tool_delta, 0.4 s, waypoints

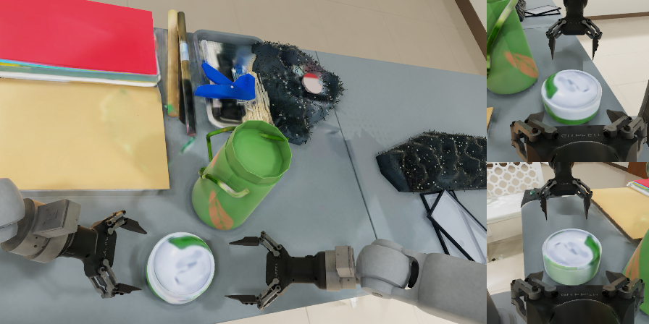R 286 745 185, -82 57 6, 7 0 100, 101. L 124 744 184, 83 56 1, 2 -1 -100, 101. Camera 811, 35 81 47, 92 -40 0

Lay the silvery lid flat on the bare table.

R529502424499499499501 L531496424502499500501
